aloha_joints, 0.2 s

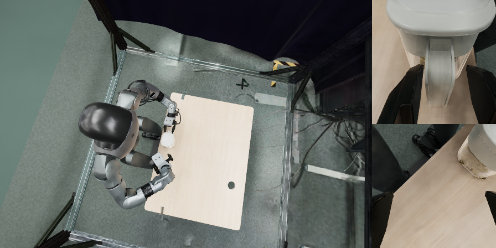R joints -43 -45 48 -1 -8 -13 82, 159 -80 130, -40 35 -85, 68 73 -2, 81. L joints -11 44 -33 28 -13 -35 -58, 147 88 73, 3 -88 -48, -100 -4 1, 38. Camera 290 -25 1043, -5 19 -98, 97 23 0
[-0.191, 0.774, -0.574, 0.494, -0.231, -0.605, -1.004, 0.46, -0.753, -0.792, 0.839, -0.010, -0.146, -0.222, 1.435, 0.99]

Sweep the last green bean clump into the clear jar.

[-0.145, 0.877, -0.535, 0.417, -0.313, -0.603, -1.055, 0.51, -0.753, -0.792, 0.839, -0.010, -0.146, -0.222, 1.435, 1.00]
